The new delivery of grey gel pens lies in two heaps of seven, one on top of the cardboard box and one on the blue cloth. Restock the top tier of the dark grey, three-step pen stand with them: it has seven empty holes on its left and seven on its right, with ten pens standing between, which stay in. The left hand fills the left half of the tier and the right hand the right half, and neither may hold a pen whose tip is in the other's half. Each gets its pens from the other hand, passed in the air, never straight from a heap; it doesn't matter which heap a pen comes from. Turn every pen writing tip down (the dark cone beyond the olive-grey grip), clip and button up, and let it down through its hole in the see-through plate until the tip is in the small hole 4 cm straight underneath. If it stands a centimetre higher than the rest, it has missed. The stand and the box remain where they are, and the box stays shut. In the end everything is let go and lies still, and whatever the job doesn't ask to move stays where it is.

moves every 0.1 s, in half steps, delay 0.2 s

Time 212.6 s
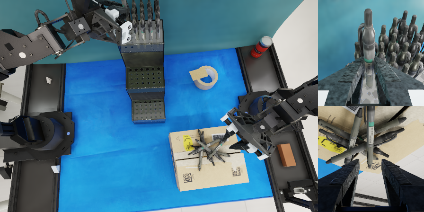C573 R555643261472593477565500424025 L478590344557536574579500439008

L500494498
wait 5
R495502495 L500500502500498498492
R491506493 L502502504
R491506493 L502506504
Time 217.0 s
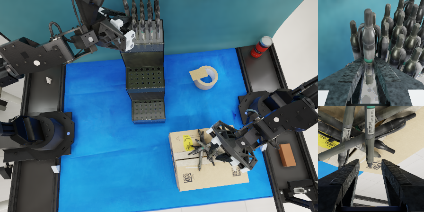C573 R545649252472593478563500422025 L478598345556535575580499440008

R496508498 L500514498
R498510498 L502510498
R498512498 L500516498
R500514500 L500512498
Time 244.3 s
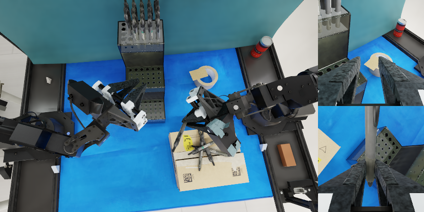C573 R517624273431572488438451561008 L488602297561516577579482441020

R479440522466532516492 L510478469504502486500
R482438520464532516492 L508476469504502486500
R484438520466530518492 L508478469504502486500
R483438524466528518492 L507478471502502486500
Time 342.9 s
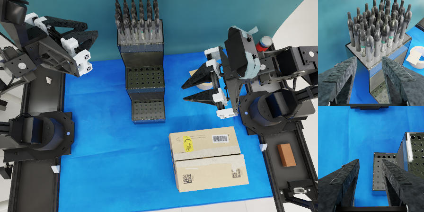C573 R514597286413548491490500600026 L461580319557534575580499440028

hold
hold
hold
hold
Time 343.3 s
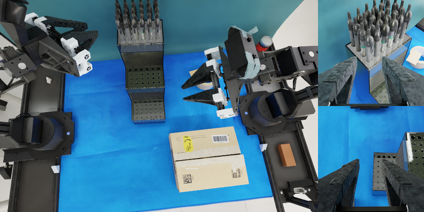C573 R514597286413548491490500600026 L461580319557534575580499440028

hold
hold
hold
hold
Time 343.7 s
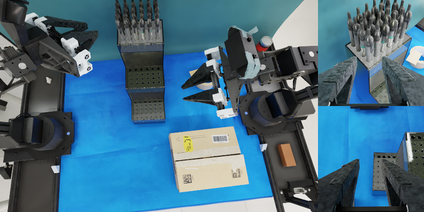C573 R514597286413548491490500600026 L461580319557534575580499440028

done
